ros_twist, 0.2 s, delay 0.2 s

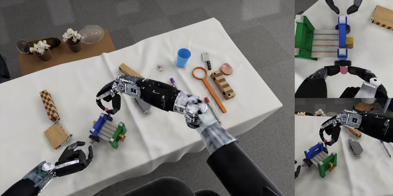R 453 25 74, -31 41 -86, 76 65 4, 12, tips 27 24 142, 16 59 139, 2 26 75, -14 30 76, -32 34 79. L 358 134 50, 61 -72 -34, -77 -64 -3, 19, tips -15 27 139, -5 70 135, 6 33 70, 22 35 69, 39 39 69. Camera 125 -7 764, 41 -18 -89, -39 -92 1

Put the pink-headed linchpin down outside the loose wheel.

right_twist: {linear: {x: 0.002, y: 0.000, z: -0.020}, angular: {x: 0.00, y: 0.00, z: 0.00}}
right_gripper: {position: 0.000}
right_thumb: {thumb_x: 0.000, thumb_y: 0.000, thumb_z: 0.000}
right_index: {index_x: 0.000, index_y: 0.000, index_z: 0.000}
right_middle: {middle_x: 0.000, middle_y: 0.000, middle_z: 0.000}
right_ring: {ring_x: 0.000, ring_y: 0.000, ring_z: 0.000}
right_little: {little_x: 0.000, little_y: 0.000, little_z: 0.000}
left_twist: {linear: {x: 0.000, y: 0.000, z: 0.000}, angular: {x: 0.00, y: 0.00, z: 0.00}}
left_gripper: {position: 0.026}
left_thumb: {thumb_x: 0.000, thumb_y: 0.000, thumb_z: 0.000}
left_index: {index_x: 0.000, index_y: 0.000, index_z: 0.000}
left_middle: {middle_x: 0.000, middle_y: 0.000, middle_z: 0.000}
left_ring: {ring_x: 0.000, ring_y: 0.000, ring_z: 0.000}
left_little: {little_x: 0.000, little_y: 0.000, little_z: 0.000}
